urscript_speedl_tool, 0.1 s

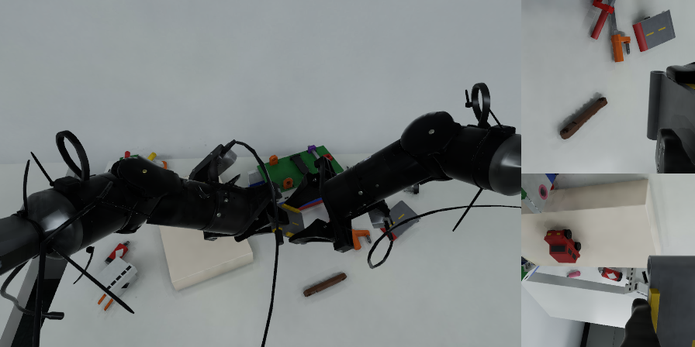R 44 415 288, -70 71 4, 9 14 -99, 51. L 11 398 278, 69 66 29, 70 -71 -4, 17. Camera 585, -2 73 68, 100 3 0

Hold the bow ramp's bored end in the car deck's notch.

speedl(in_tool([0.000, 0.000, 0.000, 0.00, 0.00, 0.00]), a=5) # right
rq_move(229) # right
speedl(in_tool([0.000, 0.000, 0.000, 0.00, 0.00, 0.00]), a=5) # left
rq_move(220) # left
